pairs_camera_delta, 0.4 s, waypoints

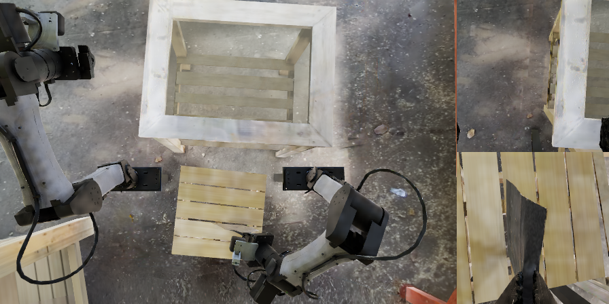R 58 272 891, -45 -23 86, 23 -96 -14, 8. L -362 -213 636, -3 -40 91, 100 -1 3, 94. Camera 941, 3 -9 -100

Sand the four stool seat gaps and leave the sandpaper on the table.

R: position x=-2 y=+16 z=-19 rotation rx=-1.0 ry=-0.6 rz=-0.1 grip=-8 | L: position x=+0 y=+0 z=+0
